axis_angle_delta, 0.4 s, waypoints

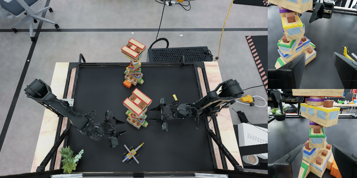R -52 -82 106, 1 98 -18, 100 -1 0, 45. L -129 76 131, 16 -88 -45, -97 -21 7, 45. Camera -295 17 1010, 41 0 -91, 0 -100 0

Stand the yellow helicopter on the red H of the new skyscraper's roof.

right position: 0.0 0.0 0.0; gripper: 4.6
left position: -10.2 -1.1 -3.4; rotation: 0.75 0.27 0.61 28.3; gripper: 4.5
